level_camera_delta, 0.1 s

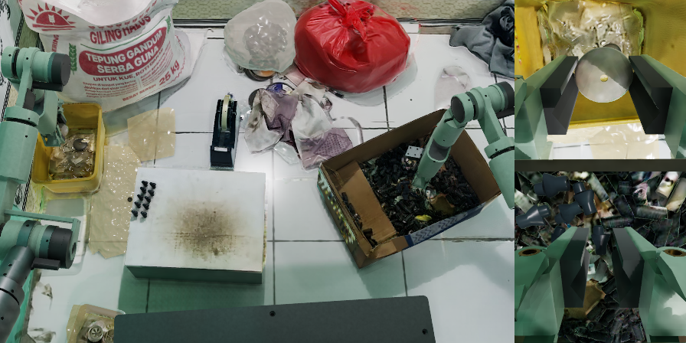R 391 1297 544, 2 100 -1, 42 0 91, 15. L -451 1189 616, -7 99 11, -3 -12 99, 32. Camera 1355, 0 92 40, 100 0 0

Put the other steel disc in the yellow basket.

R500505500500500500499 L501511499501500499497
